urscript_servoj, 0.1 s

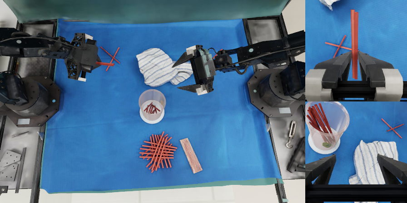R joints -2 -14 50 -4 2 -22, 21 -75 170, 4 79 -61, 91 23 35, 67. L joints 21 -29 57 -1 29 40, 101 202 140, 19 -51 -84, -91 22 -34, 8. Camera -271 28 795, 32 -2 -95, -4 -100 1
servoj([-0.0377, -0.2525, 0.8644, -0.0728, 0.0420, -0.3849]) # right
rq_move(4) # right
servoj([0.3711, -0.5143, 1.0015, -0.0204, 0.4975, 0.6983]) # left
rq_move(226) # left

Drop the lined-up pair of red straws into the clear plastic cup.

servoj([-0.0774, -0.2799, 0.8812, -0.0991, 0.1420, -0.4455]) # right
rq_move(1) # right
servoj([0.2878, -0.5365, 1.0024, -0.0332, 0.3833, 0.6095]) # left
rq_move(255) # left
